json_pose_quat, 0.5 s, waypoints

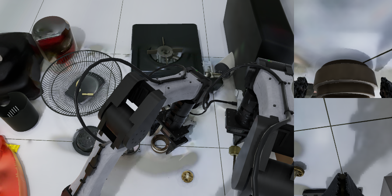R 238 -233 106, -20 2 -98, -9 -100 0, 6. L 245 -19 22, -33 31 -89, -70 -71 1, 81. Camera -96 -17 779, 55 7 -83, 12 -99 0
{"right": {"position": [0.238, -0.233, 0.106], "rotation": [0.007, -0.994, 0.045, 0.102], "gripper": 0.006}, "left": {"position": [0.245, -0.019, 0.022], "rotation": [0.084, -0.899, 0.370, 0.217], "gripper": 0.081}}

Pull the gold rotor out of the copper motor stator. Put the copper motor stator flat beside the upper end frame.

{"right": {"position": [0.238, -0.229, 0.106], "rotation": [0.000, -0.995, -0.011, 0.104], "gripper": 0.000}, "left": {"position": [0.258, 0.010, 0.085], "rotation": [0.056, -0.899, 0.409, 0.145], "gripper": 0.082}}
